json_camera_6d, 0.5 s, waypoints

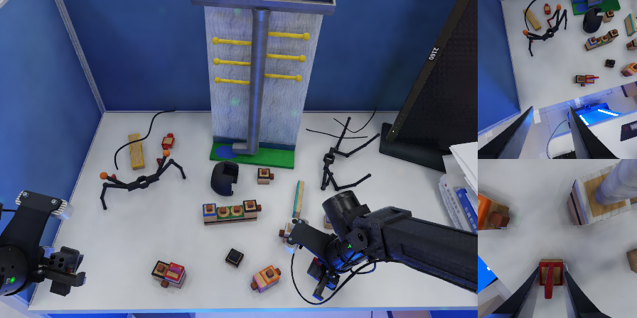R 171 238 706, -23 52 82, 54 -64 55, 31. L -274 151 508, 14 11 98, 97 20 -16, 50. Camera 703, 1 -65 -76
{"right": {"position": [0.171, 0.238, 0.706], "rotation": [-0.811, -0.570, 0.131, 0.537, -0.637, 0.553], "gripper": 0.031}, "left": {"position": [-0.274, 0.151, 0.508], "rotation": [0.216, -0.973, 0.080, 0.966, 0.201, -0.163], "gripper": 0.050}}

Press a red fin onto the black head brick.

{"right": {"position": [0.132, 0.192, 0.653], "rotation": [-0.809, -0.571, 0.138, 0.543, -0.637, 0.547], "gripper": 0.000}, "left": {"position": [-0.274, 0.151, 0.509], "rotation": [0.215, -0.973, 0.079, 0.967, 0.201, -0.159], "gripper": 0.050}}
